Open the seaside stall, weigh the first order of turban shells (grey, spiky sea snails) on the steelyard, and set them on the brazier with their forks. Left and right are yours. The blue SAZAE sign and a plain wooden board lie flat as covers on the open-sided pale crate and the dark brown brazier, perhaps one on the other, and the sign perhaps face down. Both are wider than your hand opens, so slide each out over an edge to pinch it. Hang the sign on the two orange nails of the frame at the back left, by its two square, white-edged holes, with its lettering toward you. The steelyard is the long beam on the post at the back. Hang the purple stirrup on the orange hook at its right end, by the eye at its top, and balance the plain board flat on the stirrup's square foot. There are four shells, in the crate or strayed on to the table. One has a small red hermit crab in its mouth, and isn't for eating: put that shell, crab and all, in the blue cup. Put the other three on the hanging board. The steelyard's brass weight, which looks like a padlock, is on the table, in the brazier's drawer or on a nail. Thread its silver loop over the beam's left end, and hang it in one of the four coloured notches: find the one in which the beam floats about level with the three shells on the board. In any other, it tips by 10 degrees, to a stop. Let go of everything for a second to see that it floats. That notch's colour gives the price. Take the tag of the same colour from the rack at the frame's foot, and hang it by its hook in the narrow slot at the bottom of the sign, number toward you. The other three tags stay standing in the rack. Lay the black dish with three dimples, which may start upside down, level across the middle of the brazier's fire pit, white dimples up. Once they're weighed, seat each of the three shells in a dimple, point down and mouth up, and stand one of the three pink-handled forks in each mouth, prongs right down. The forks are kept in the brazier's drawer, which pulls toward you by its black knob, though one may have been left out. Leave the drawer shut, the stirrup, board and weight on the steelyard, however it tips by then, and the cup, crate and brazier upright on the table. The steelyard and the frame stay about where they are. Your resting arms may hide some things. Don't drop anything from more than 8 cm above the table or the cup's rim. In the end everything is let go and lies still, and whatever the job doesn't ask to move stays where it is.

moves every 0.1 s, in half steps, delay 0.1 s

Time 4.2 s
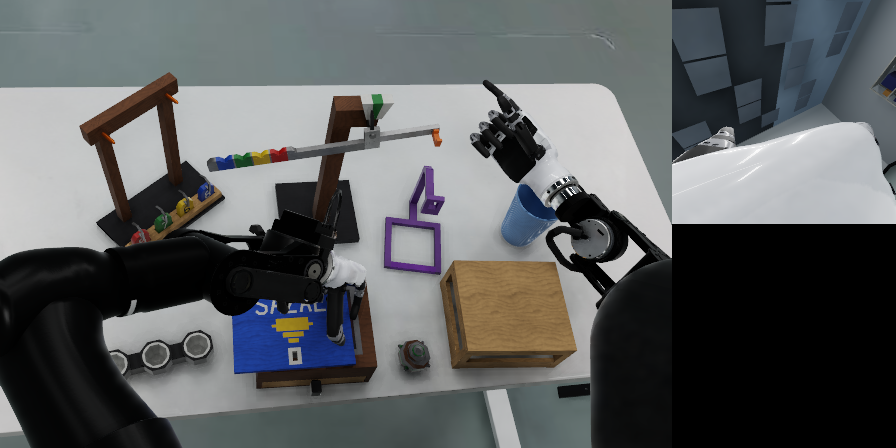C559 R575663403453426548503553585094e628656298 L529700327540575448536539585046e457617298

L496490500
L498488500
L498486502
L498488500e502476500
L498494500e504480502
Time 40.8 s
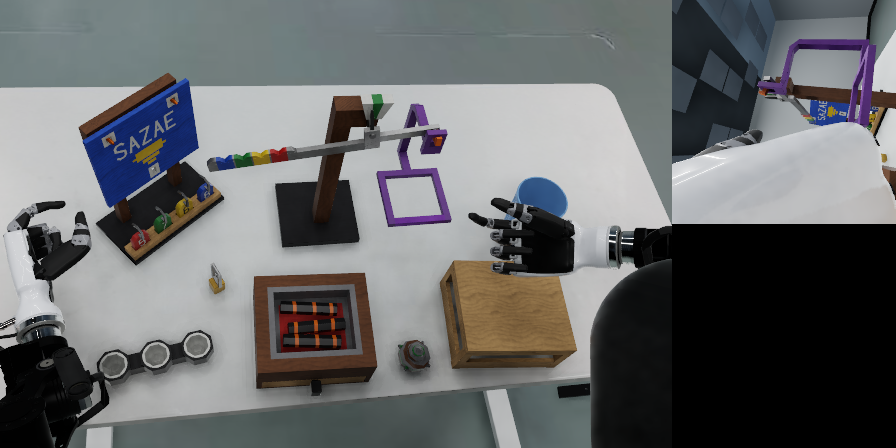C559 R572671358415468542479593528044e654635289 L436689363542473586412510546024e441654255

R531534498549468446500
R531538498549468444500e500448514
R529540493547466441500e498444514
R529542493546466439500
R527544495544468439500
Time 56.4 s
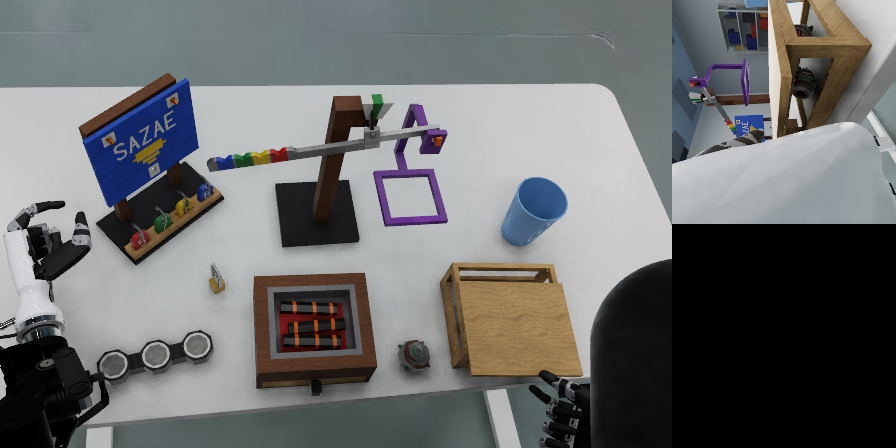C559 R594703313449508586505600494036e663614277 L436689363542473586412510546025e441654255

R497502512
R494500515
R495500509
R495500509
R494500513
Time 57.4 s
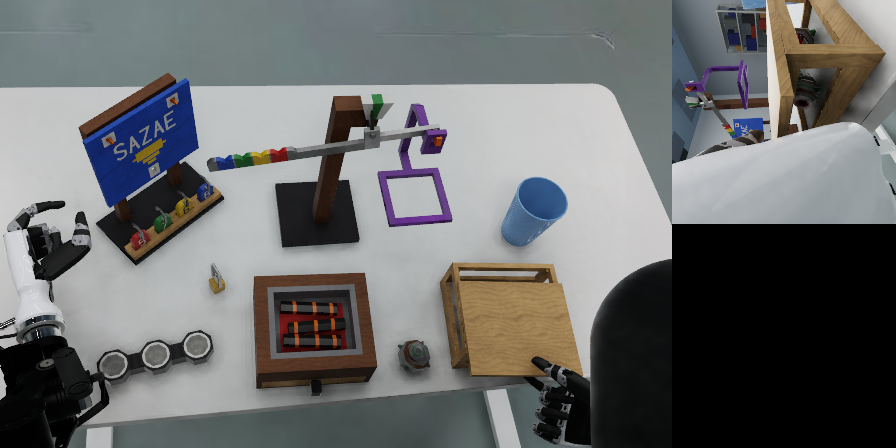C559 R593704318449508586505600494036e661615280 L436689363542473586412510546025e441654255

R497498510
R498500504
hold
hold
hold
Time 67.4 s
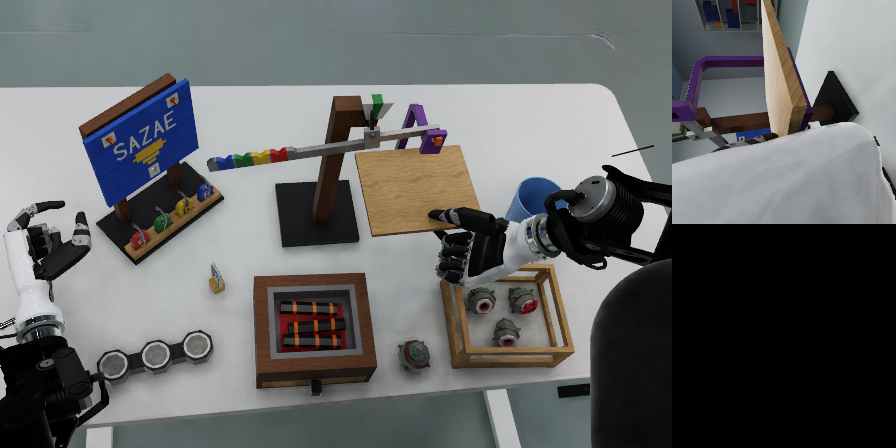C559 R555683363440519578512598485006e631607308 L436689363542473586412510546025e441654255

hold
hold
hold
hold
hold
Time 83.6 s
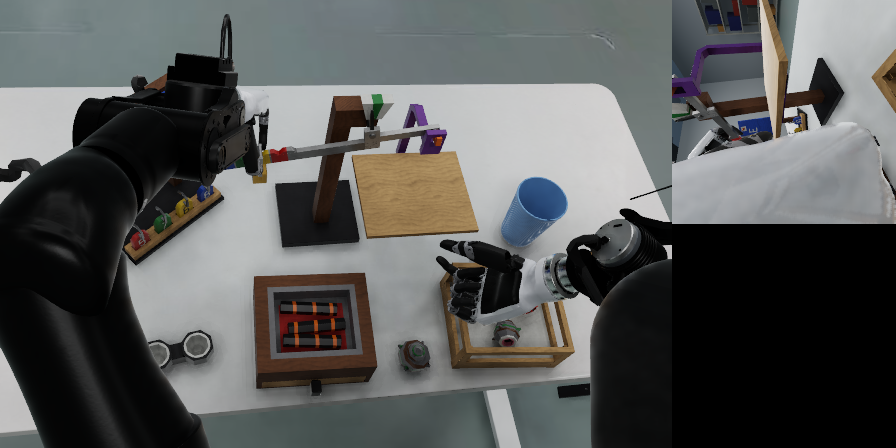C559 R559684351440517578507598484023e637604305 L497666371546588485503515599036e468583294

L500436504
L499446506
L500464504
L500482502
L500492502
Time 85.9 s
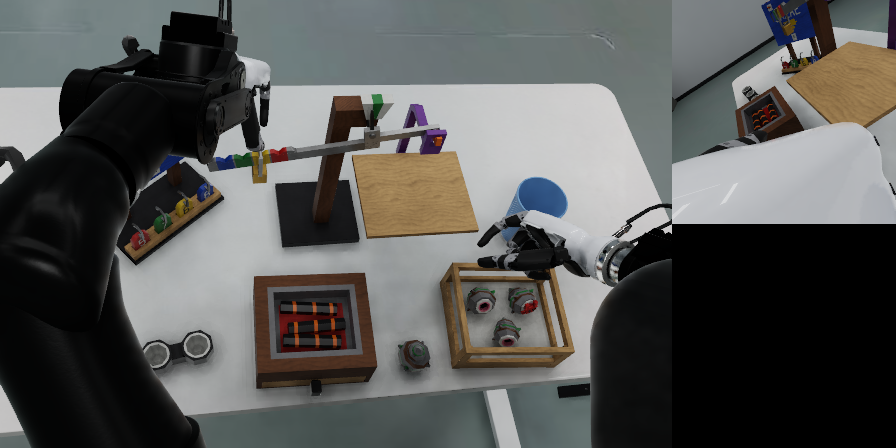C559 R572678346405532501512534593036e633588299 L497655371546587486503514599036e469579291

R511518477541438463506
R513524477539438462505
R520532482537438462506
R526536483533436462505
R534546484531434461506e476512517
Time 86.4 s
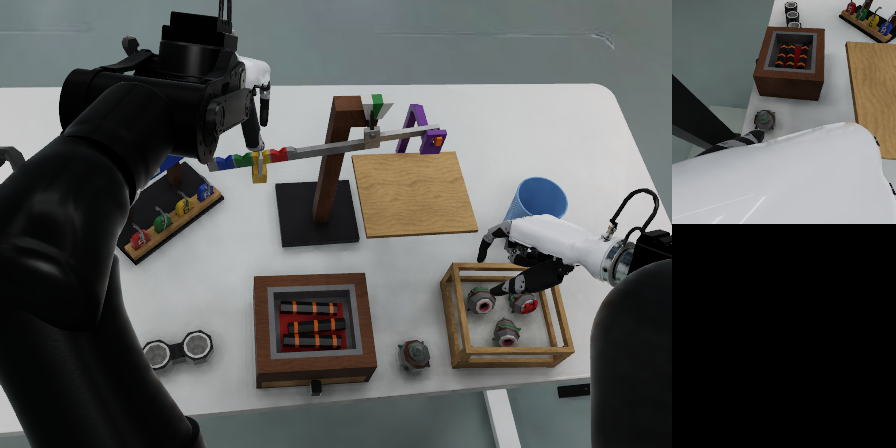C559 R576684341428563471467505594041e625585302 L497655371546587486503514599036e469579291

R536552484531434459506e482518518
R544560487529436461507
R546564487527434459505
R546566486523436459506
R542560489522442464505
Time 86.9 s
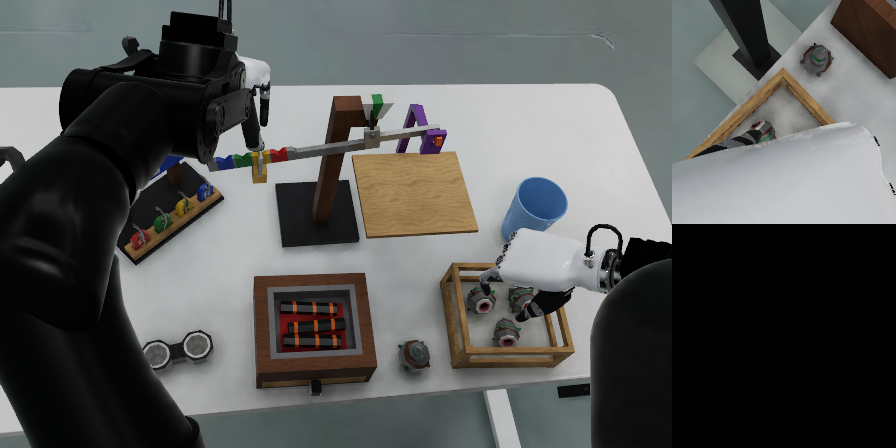C559 R587699338485592463416507554047e617590307 L497655371546587486503514599036e469579291

R531542492517458476505e507522509
R517528494510474485500
R508512501505490495500
R502504500e508502499
Re510500497
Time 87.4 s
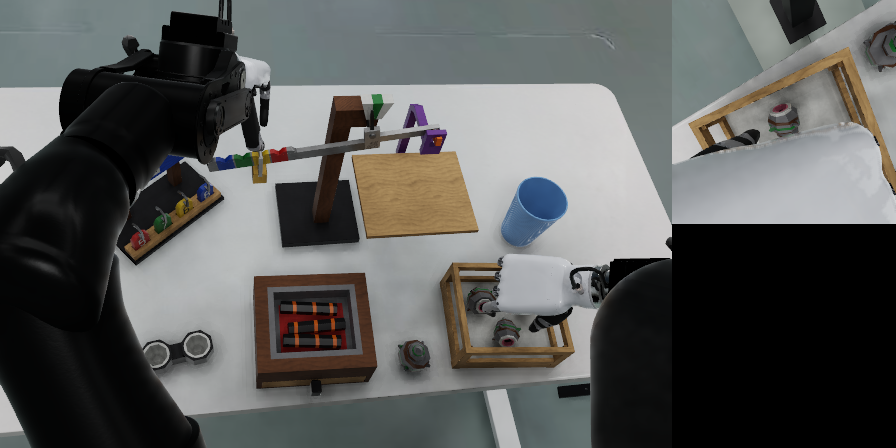C559 R592705337504595470408515535050e617594309 L497655371546587486503514599036e469579291

hold
hold
hold
R500508496
R501516494
R501516494
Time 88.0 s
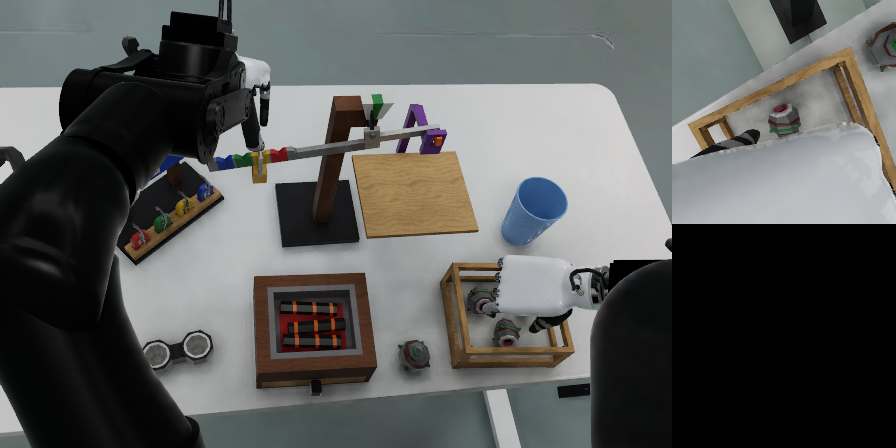C559 R592706337504595470408515536050e618594309 L497655371546587486503514599037e469579291

R499516496e537516496
R499516496e547516494
R500512498
R500512498
R500514498e529518495
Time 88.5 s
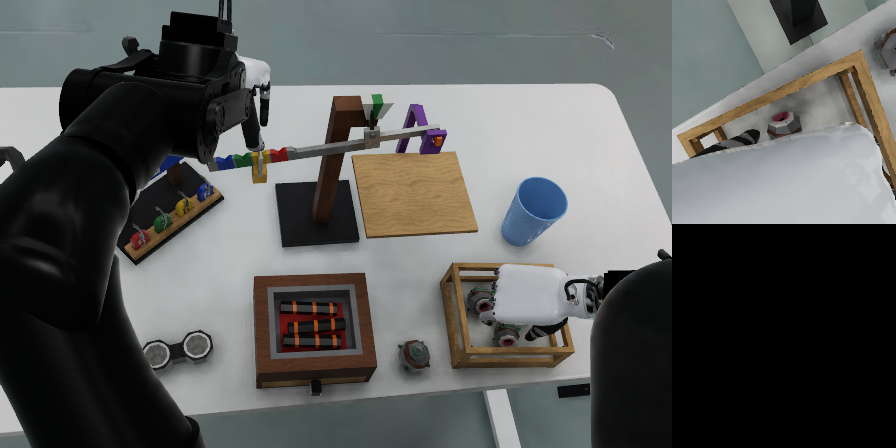C559 R592710335504595470408515535050e624599308 L497655371546587486503514599037e469579291

R500516498e537520494
R502510498
R500504498
R500500500
hold
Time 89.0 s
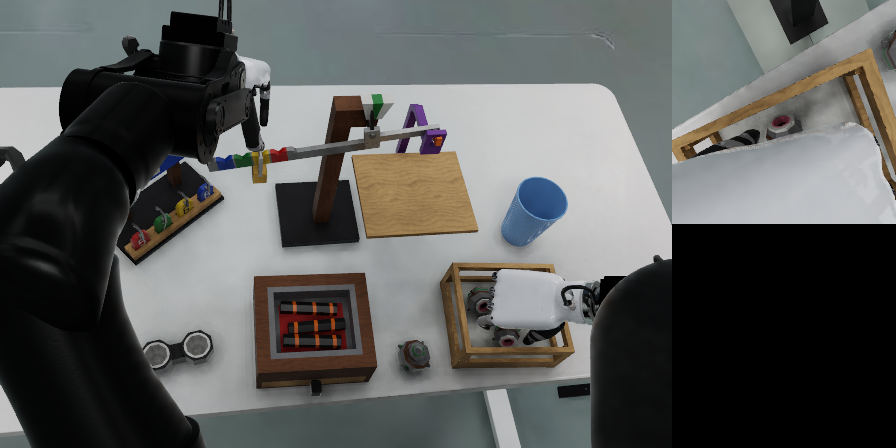C559 R592712335504595470408515535050e628601308 L497655371546587486503514599037e469579291

hold
R500500500500500500460
R500500500500500500460
R500500500500500500470
R500500500500500500471
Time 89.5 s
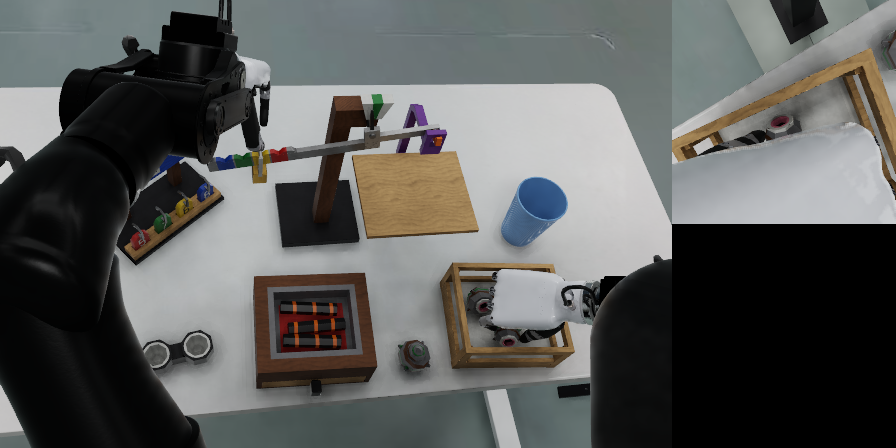C559 R592712335504595470408515535034e628601308 L497655371546587486503514599037e469579291

R500500500500500500471
R500500500500500500471
R500486500
R500470500
R500450504
R500438504e537460464
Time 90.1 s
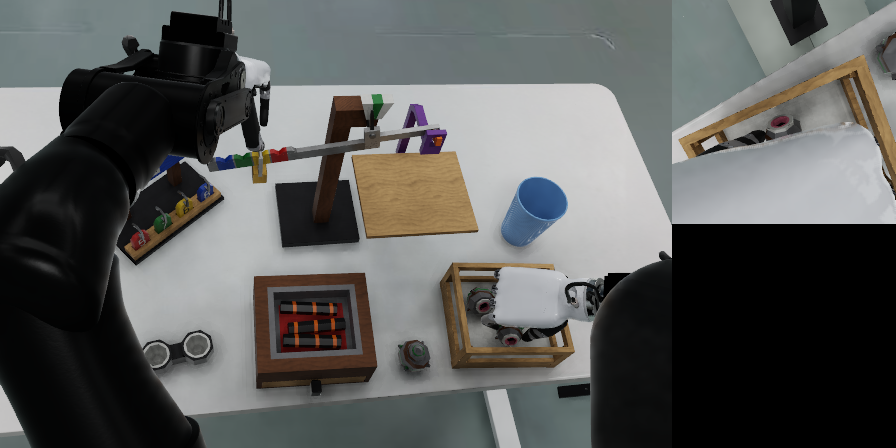C559 R592708334504595470408515535034e629598306 L497655371546587486503514599037e469579291

R500450504e538472466
R499466506
R500486502
R500494502
hold
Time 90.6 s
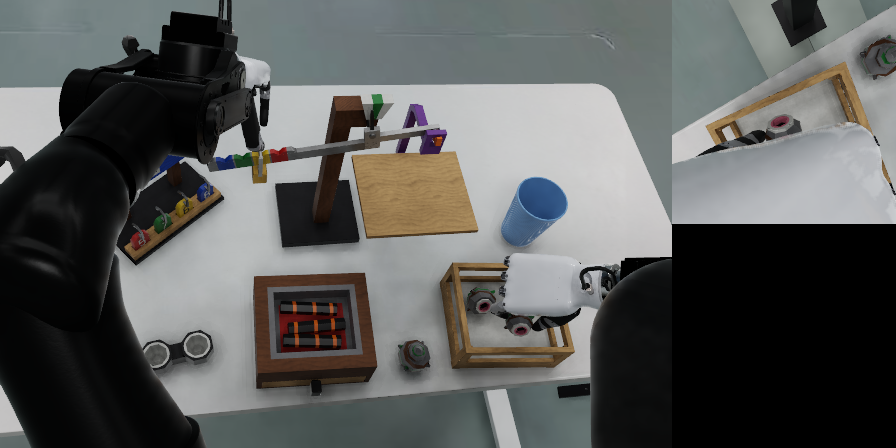C559 R592700335504595470408515535034e634593301 L497655371546587486503514599037e469579291

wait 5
R491490507501506504490
R482482512503510510490
R458458529509520527490
R443440541513530540490
R431428550514538546490e547522478
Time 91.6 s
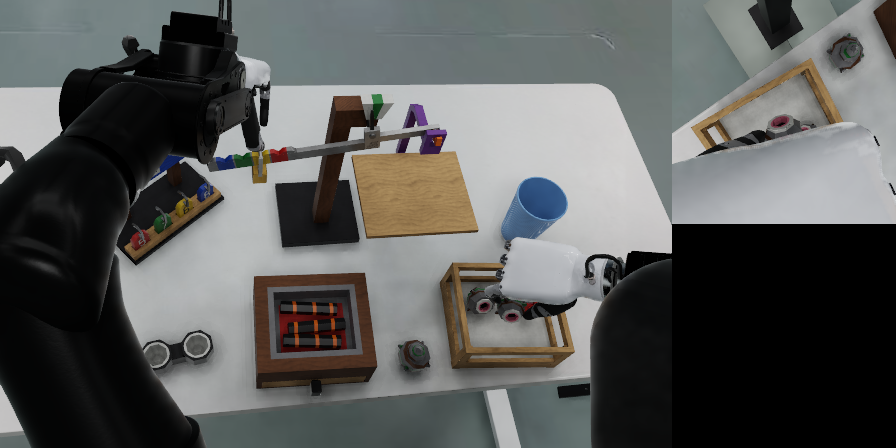C559 R585692340483596477413497549034e637594300 L497655371546587486503514599037e469579291

R427426550514540548490e542532485
R427424552514540550490
R425428549512540552490
R423450553506540553490e492564529
R419472555497540554490e481584542
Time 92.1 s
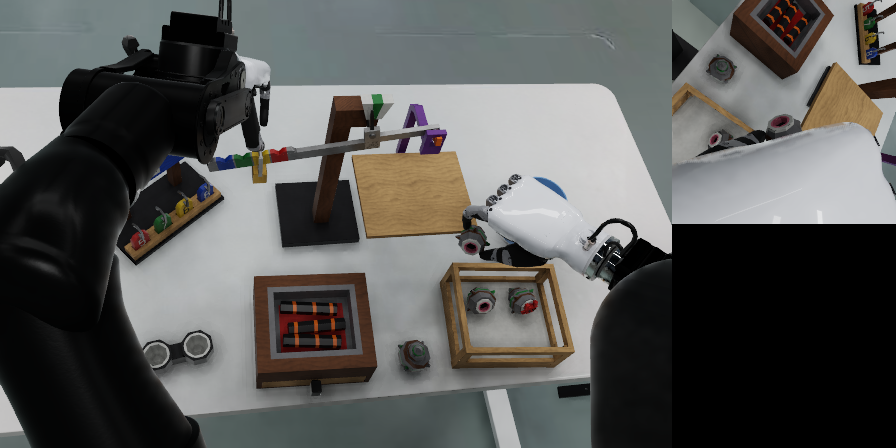C559 R565674354438579503447456573034e641603301 L497655371546587486503514599037e469579291

R426500559487540553490
R424516557482536550490
R443518541485524536490e467586524
R461514523491514523490e483568508
R487510510495508509490
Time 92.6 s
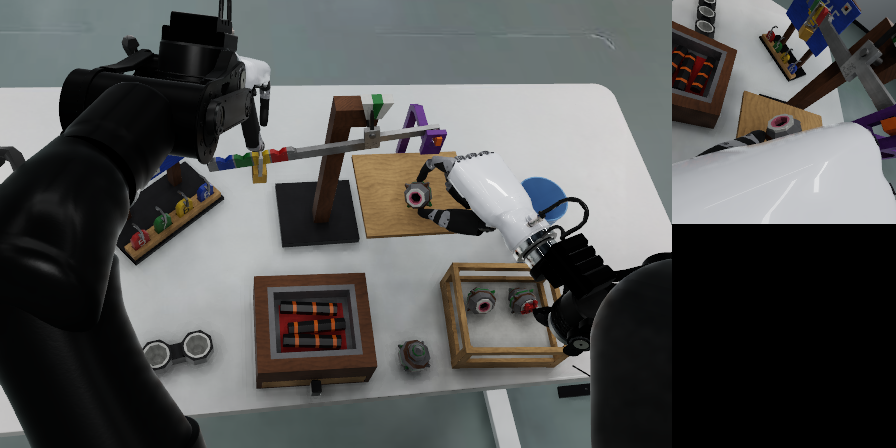C559 R551674366417553516486452586034e634620308 L497655371546587486503514599037e469579291

R494506501
hold
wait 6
R498512500
R498526498502500498490
R500526498
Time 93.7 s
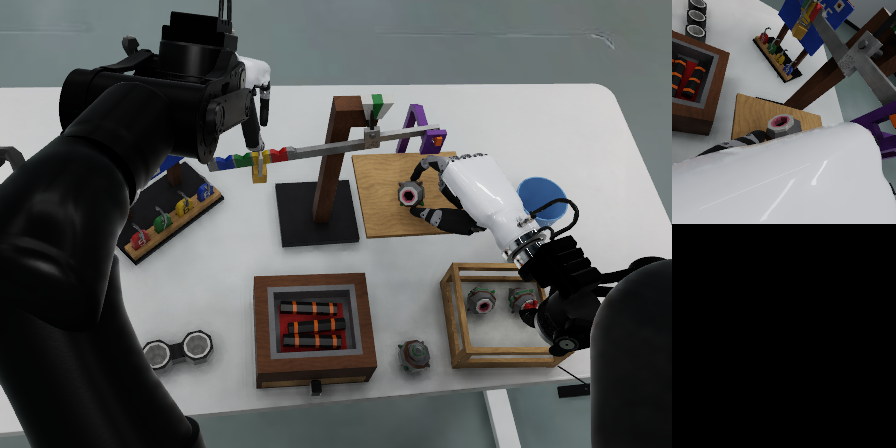C559 R550677367416552517489452587034e633625308 L497655371546587486503514599037e469579291

R500522498e512542487
R500514500e516544484
R506516501
R506508501
R502504498
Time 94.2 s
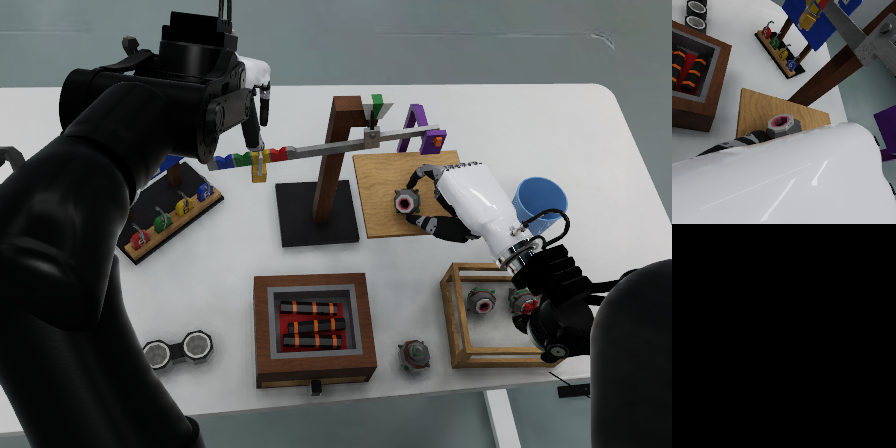C559 R550681367416552518489452587034e634632307 L497655371546587486503514599037e469579291

R500502498502500500514
R500502498500500500508
R500506498498500498507
R500504498
hold
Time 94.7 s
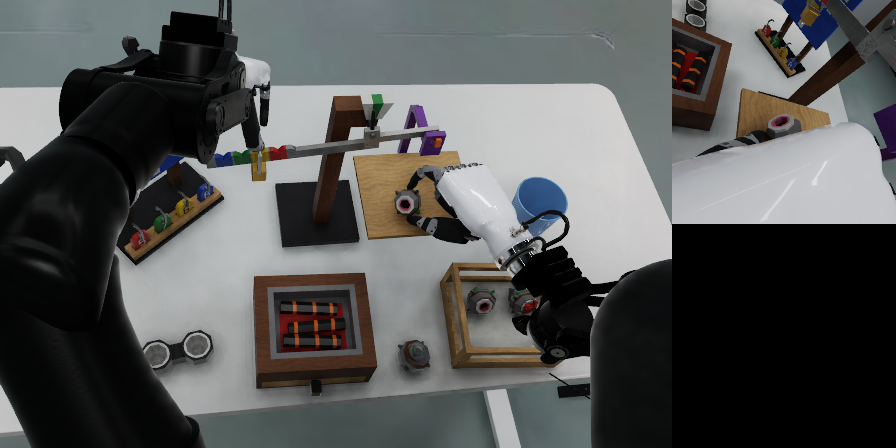C559 R550681367417552518489452587035e634632307 L497655371546587486503514599037e469579291

hold
R500502500500500500506
R500500500500500500506
hold
hold
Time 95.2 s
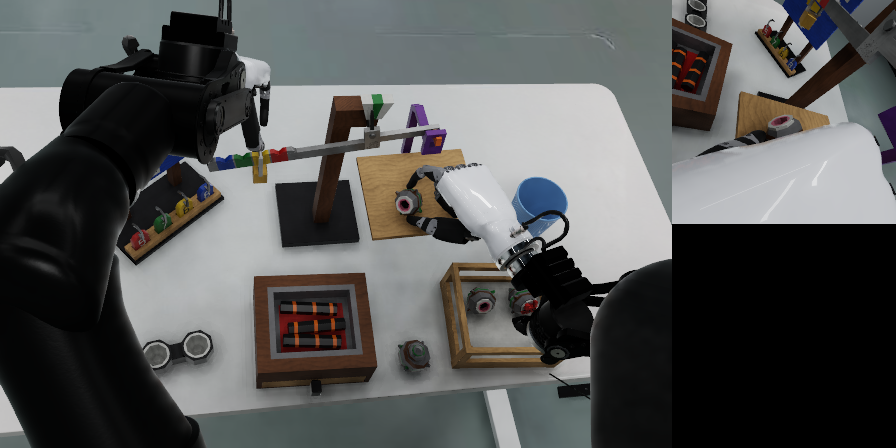C559 R550681367417552518489452587036e634632307 L497655371546587486503514599037e469579291

hold
hold
R500500500500500500517
R500500500500500500517
R500500500500500500510
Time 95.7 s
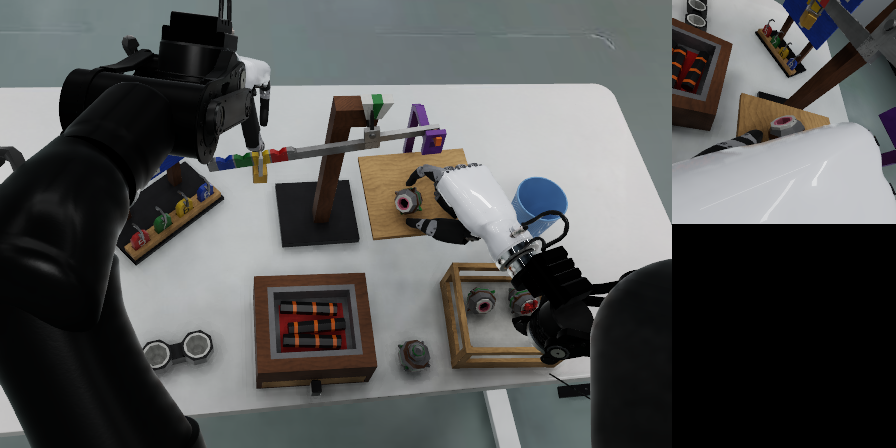C559 R550681367417552518489452587050e634632307 L497655371546587486503514599037e469579291

hold
hold
hold
R512492497
R525486493
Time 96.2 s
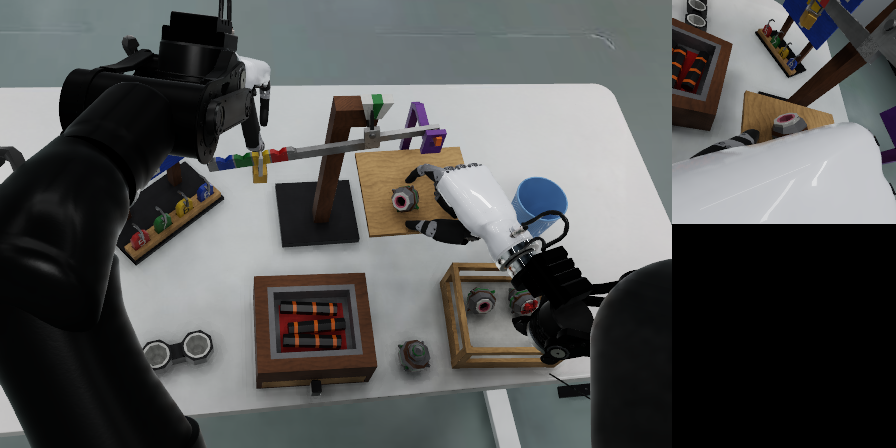C559 R550681366417552518488452587051e636632305 L497655371546587486503514599037e469579291

R539476491e550506468
R548472490e557508459
R543482493
R529490497
R512494497
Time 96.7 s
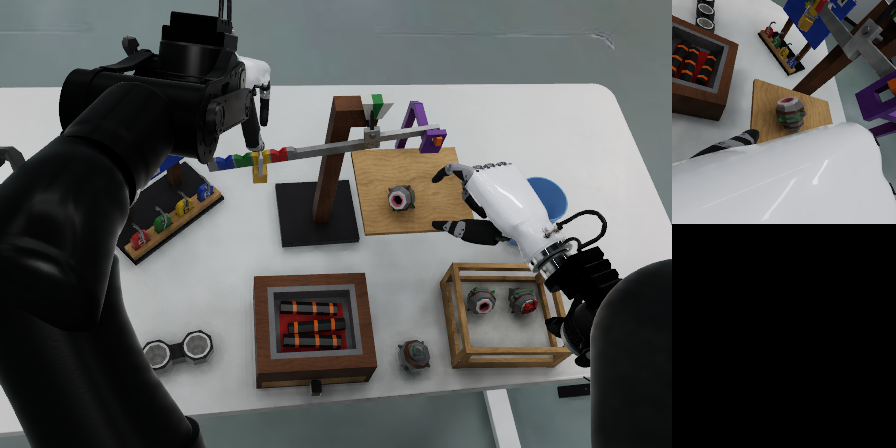C559 R558676364417552518488452587051e644632300 L497655371546587486503514599037e469579291

R506498501e509512489
Re505514491
hold
hold
hold
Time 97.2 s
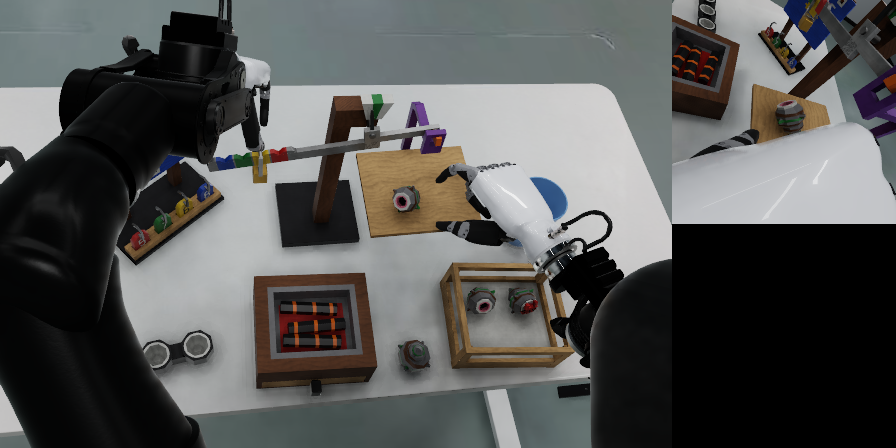C559 R559676364417552518488452587051e645633299 L497655371546587486503514599037e469579291

hold
hold
hold
hold
hold
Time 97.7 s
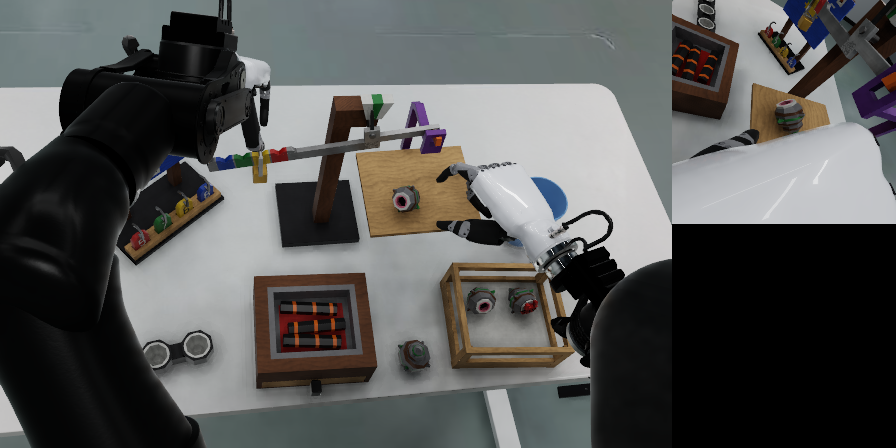C559 R559676364417552518488452587051e645633299 L497655371546587486503514599037e469579291

hold
hold
hold
hold
hold
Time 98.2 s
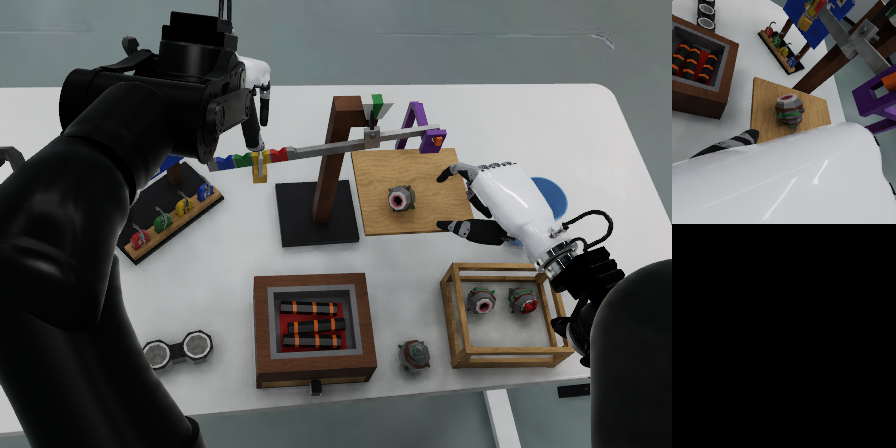C559 R559676364417552518488452587051e645633299 L497655371546587486503514599037e469579291

hold
hold
hold
hold
hold
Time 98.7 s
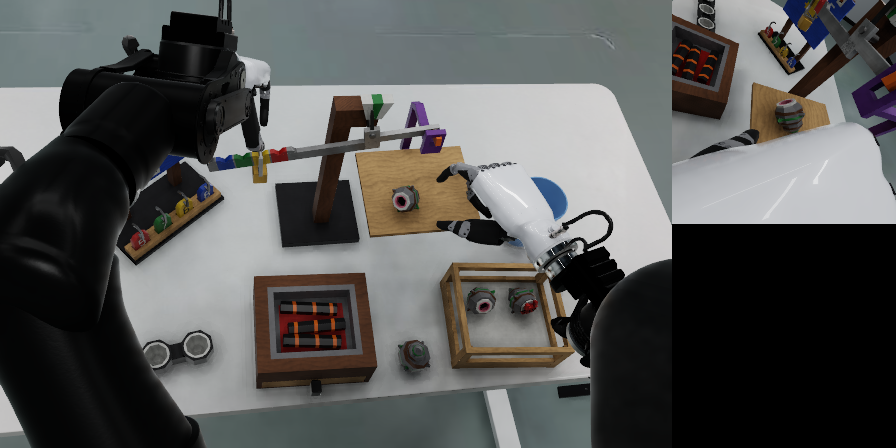C559 R559676364417552518488452587051e645633299 L497655371546587486503514599037e469579291

hold
hold
hold
hold
hold
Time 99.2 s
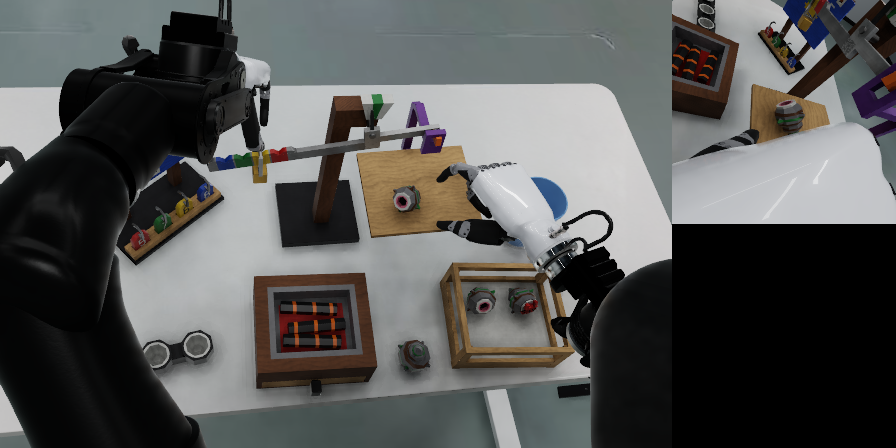C559 R559676364417552518488452587051e645633299 L497655371546587486503514599037e469579291

hold
hold
hold
hold
hold
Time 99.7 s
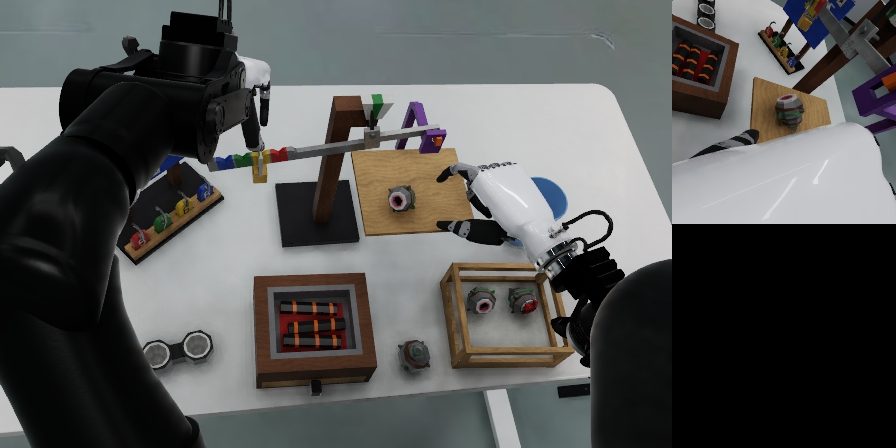C559 R559676364417552518488452587051e645633299 L497655371546587486503514599037e469579291

hold
hold
hold
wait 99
R504502497503494494500
R511504493504486486500
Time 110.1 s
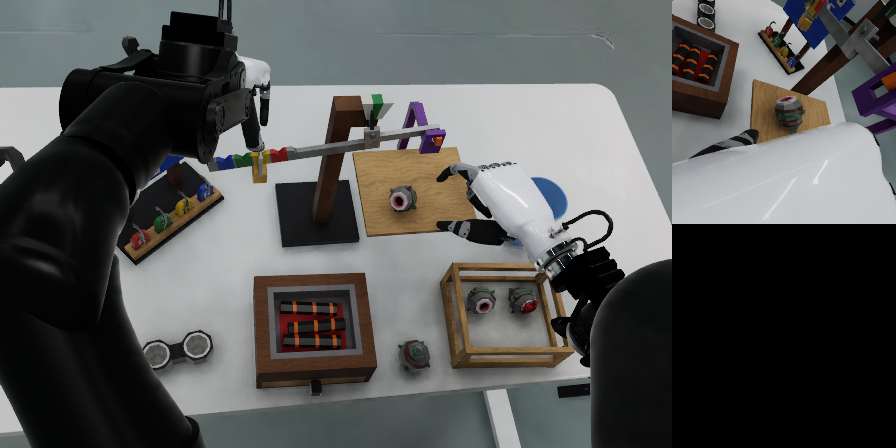C559 R559676364417553517487452587052e646632298 L497655371546587486503514599038e469579291

R528510487508472469500
R542512483514462455500e536460472
R555512483517456448500e536454470
R557514481517452446500
R557514481519452444500
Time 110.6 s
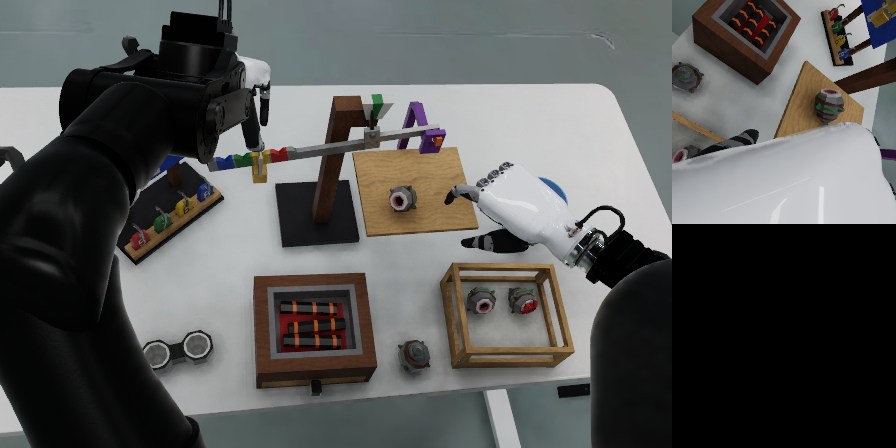C559 R568680358441581497439458567052e652623294 L497655371546587486503514599038e469579291

R557514481519452444500
R553514480517450444500
R553512480517450444500
R549518482515452445500
R546526484512452449500
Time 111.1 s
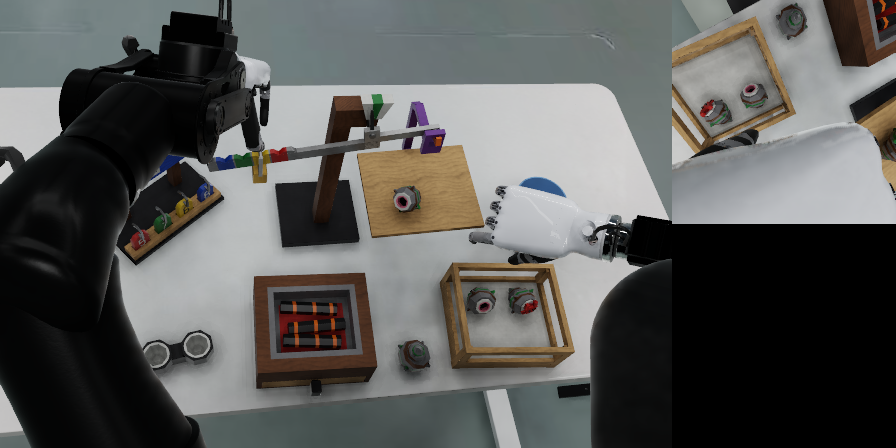C559 R581684353487599494405489529052e653613293 L497655371546587486503514599038e469579291

R546546486507448446500
R548562486501442444500
R544574489496446447500
R537580490494450451500e422488559
R523560493494464465505e427480550
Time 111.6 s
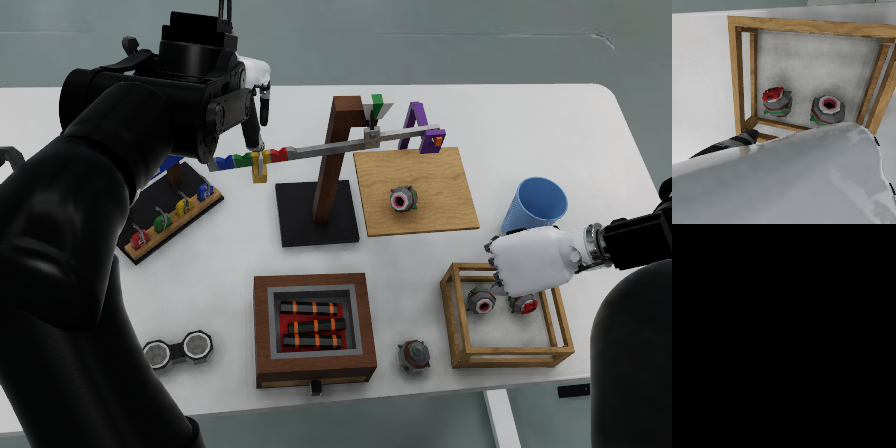C559 R593698349536593502408535483052e645611300 L497655371546587486503514599038e469579291

R512534501497476477505
R502514502499490490500
R500506500
hold
hold
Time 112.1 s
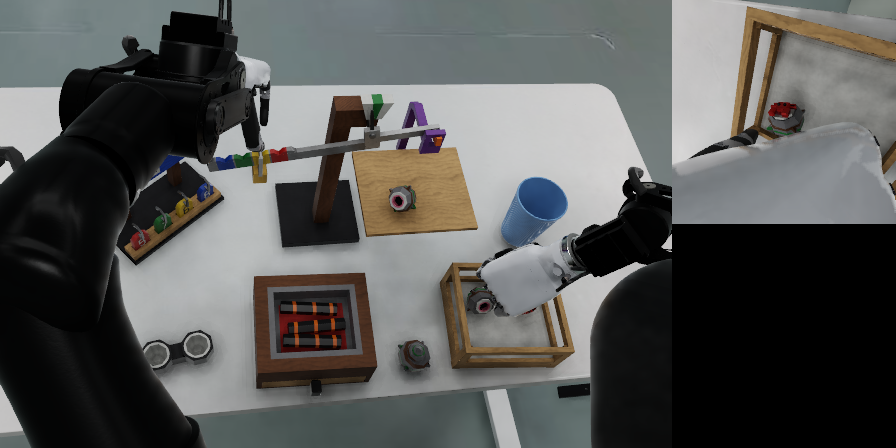C559 R596705349548588505417547470053e636609306 L497655371546587486503514599038e469579291

hold
hold
hold
hold
hold
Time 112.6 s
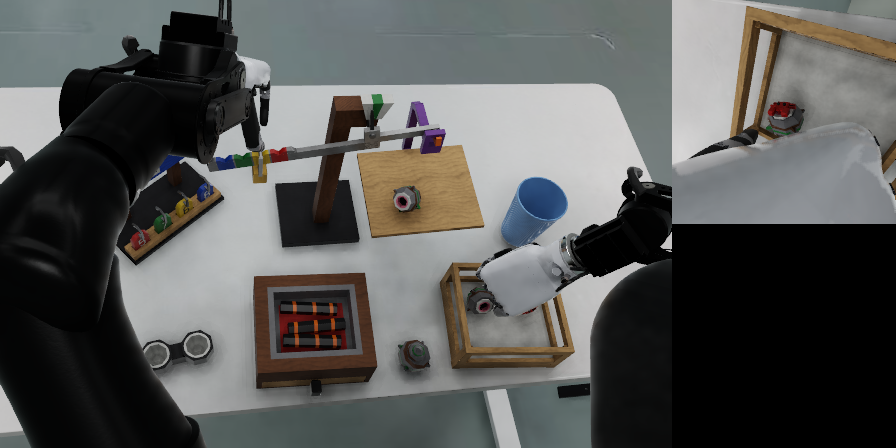C559 R596705349548587505417547470053e636609306 L497655371546587486503514599038e469579291

hold
hold
hold
hold
hold
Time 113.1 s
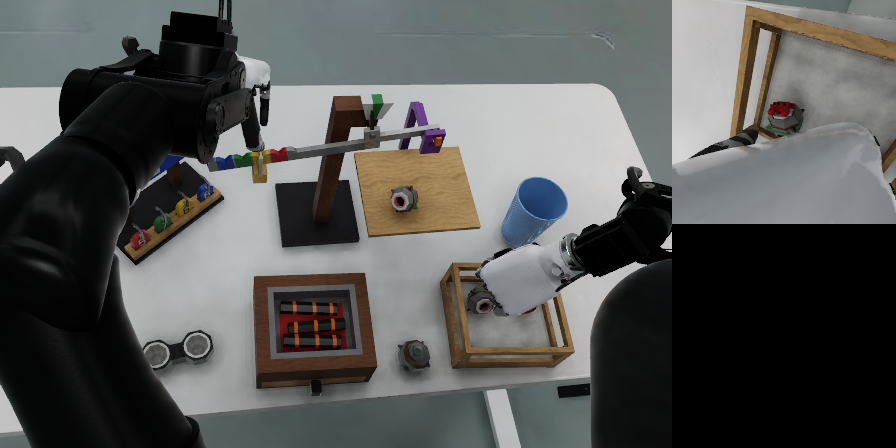C559 R596705349548588505417547470053e636609306 L497655371546587486503514599038e469579291

hold
hold
hold
hold
hold
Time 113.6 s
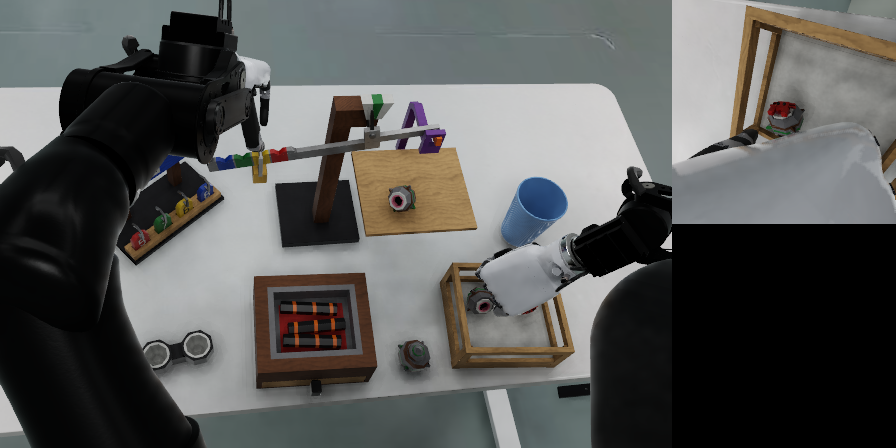C559 R596705349548588505417547470054e636609306 L497655371546587486503514599038e469579291

hold
hold
hold
hold
hold
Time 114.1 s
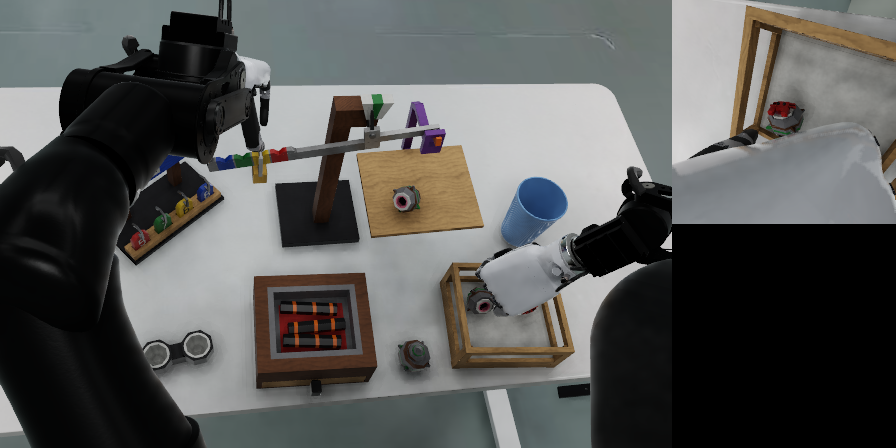C559 R596705349548588505417547470054e636609306 L497655371546587486503514599038e469579291

hold
hold
hold
hold
hold
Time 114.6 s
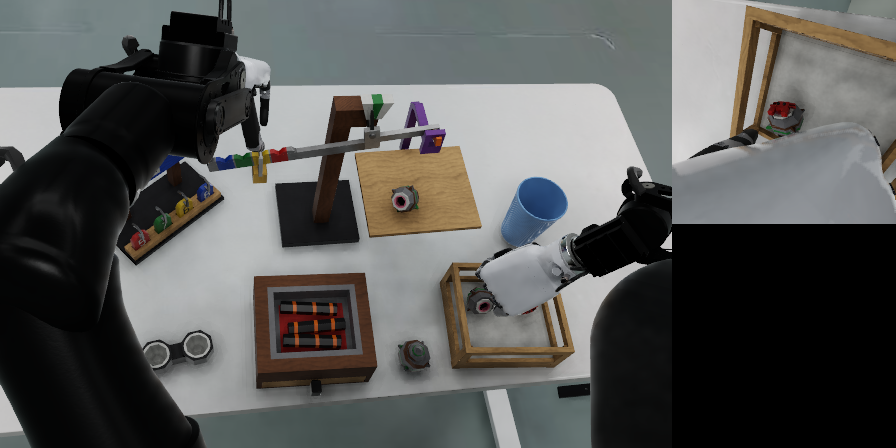C559 R596705349548587505417547470054e636609306 L497655371546587486503514599038e469579291

hold
hold
hold
hold
hold
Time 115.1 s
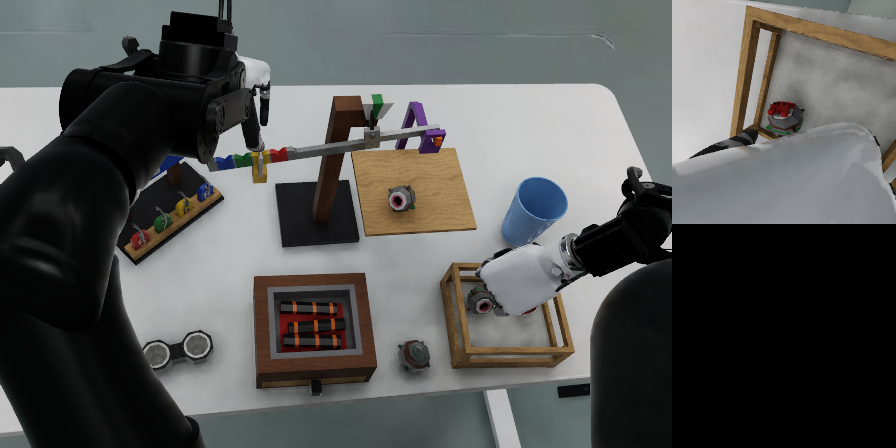C559 R596705349548587505417547470054e636609306 L497655371546587486503514599038e469579291

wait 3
R502506500
R506514501
R508514499
R508516497e481490508
R506516499e477488509
R506512503
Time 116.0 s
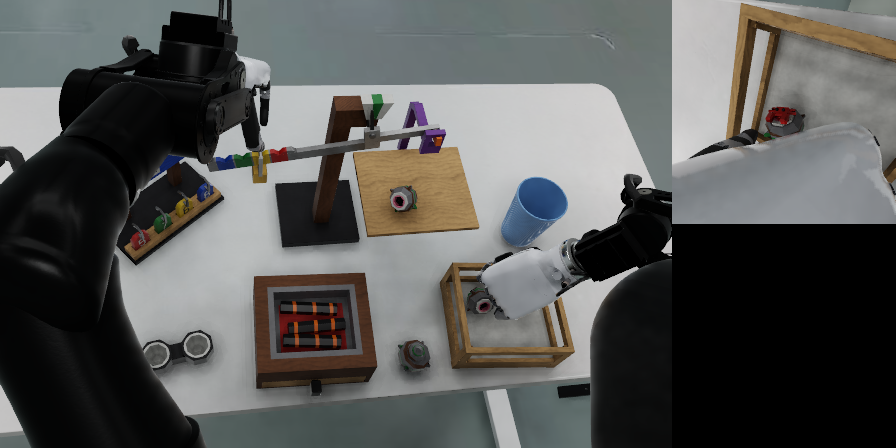C559 R597708349548588505417547470054e634608307 L497655371546587486503514599038e469579291

R506512503
R506514499
R506516497e477492509
R504512499e469486510
R504502502
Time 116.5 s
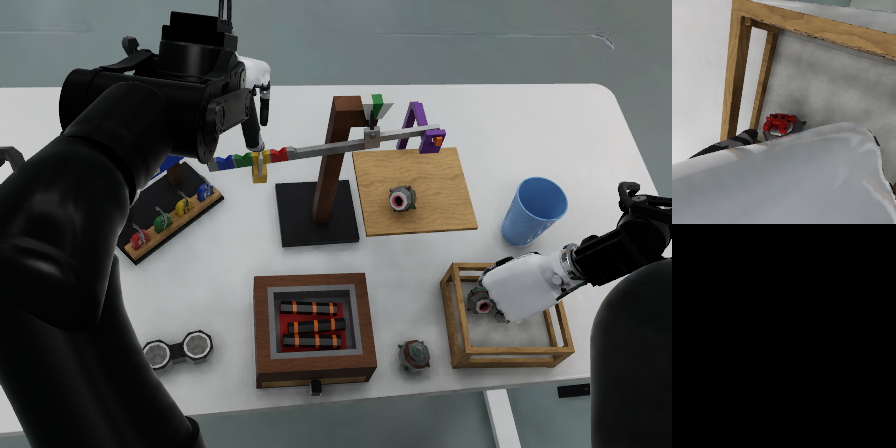C559 R599712349548588505417547470054e630608309 L497655371546587486503514599038e469579291

hold
hold
hold
R498500500500498502460
R498500500500498502460
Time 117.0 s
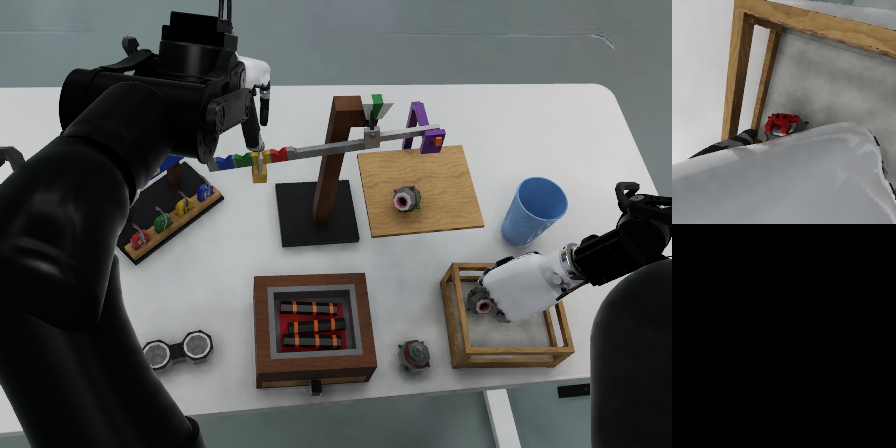C559 R599712349548588506417547469040e628607309 L497655371546587486503514599038e469579291

R502502500500500500466
R502500500500500500466
R500500500500500500466
R500484500
R500470500
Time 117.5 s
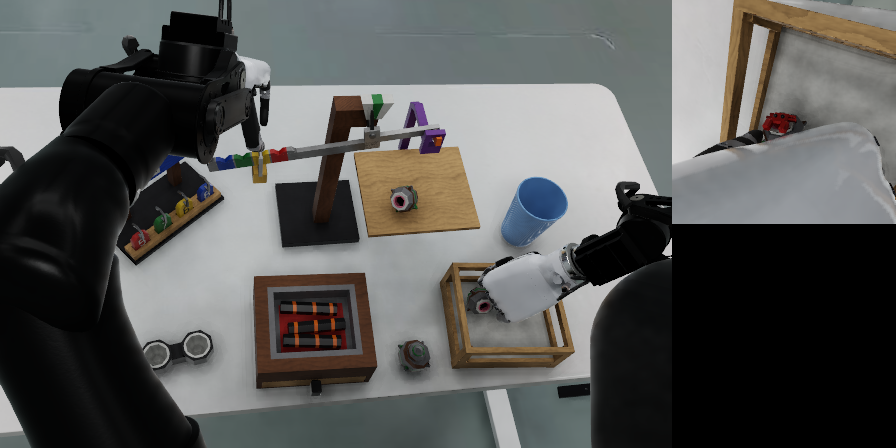C559 R599711349548588506418547469040e628605309 L497655371546587486503514599038e469579291

R500450502
R500440500e492446487
R500450502e485452490
R498466504
R496486500
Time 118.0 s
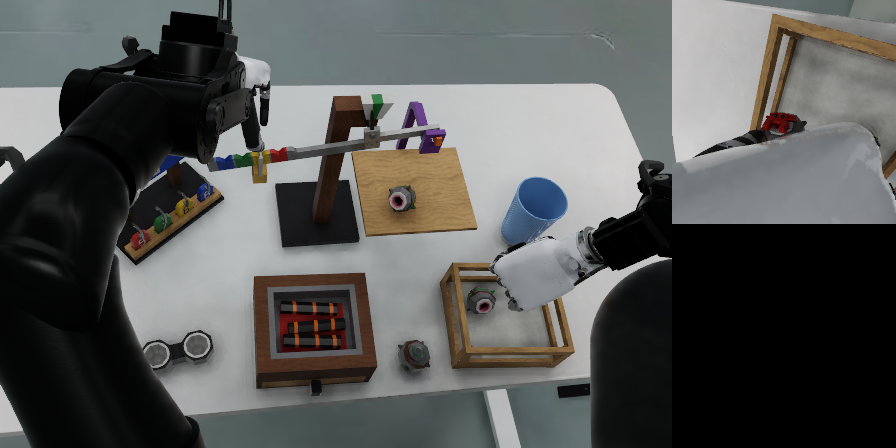C559 R599700349548588506417547469040e628598307 L497655371546587486503514599038e469579291

R498496498
hold
hold
hold
hold
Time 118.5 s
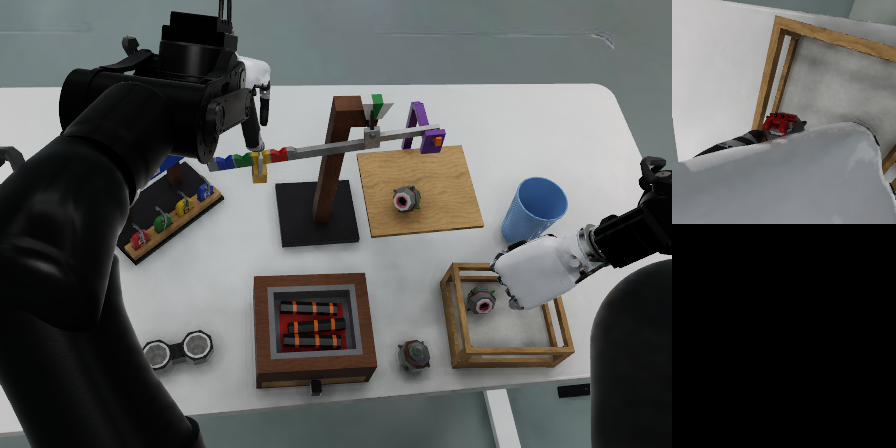C559 R599699349548588506417547469040e628597307 L497655371546587486503514599038e469579291

hold
hold
hold
hold
hold
